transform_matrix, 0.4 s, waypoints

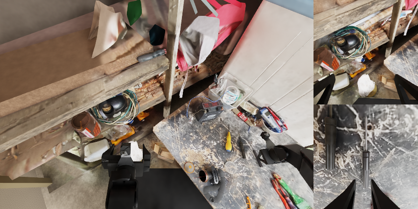R 332 -500 47, 2 0 -100, 14 -99 0, 24. L 329 126 290, 86 9 -50, 3 -99 -14, 99. Base. Camera 219 24 790, 49 1 -87, 0 -100 -1
right matrix: 0.990 0.136 0.024 0.332 0.136 -0.991 0.003 -0.500 0.024 0.000 -1.000 0.047; gripper: 0.024
left matrix: 0.510 0.027 0.860 0.329 -0.106 -0.990 0.093 0.126 0.853 -0.139 -0.502 0.290; gripper: 0.099
base: 0.000 0.000 0.000

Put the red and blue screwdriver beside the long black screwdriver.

right matrix: 0.984 0.171 0.044 0.281 0.173 -0.985 -0.031 -0.520 0.039 0.038 -0.999 0.072; gripper: 0.038
left matrix: 0.510 0.028 0.860 0.329 -0.105 -0.990 0.094 0.126 0.854 -0.138 -0.502 0.290
